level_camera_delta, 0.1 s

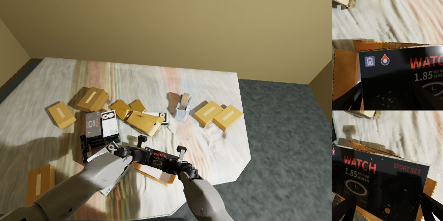R 25 861 300, -34 79 52, 91 41 -3, 79. L -109 875 350, 40 85 35, 88 -25 -40, 57. Base. Camera 1045, 0 80 60, 100 0 0

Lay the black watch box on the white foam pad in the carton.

R495495503501504500499 L504498496499504497499 B500500500
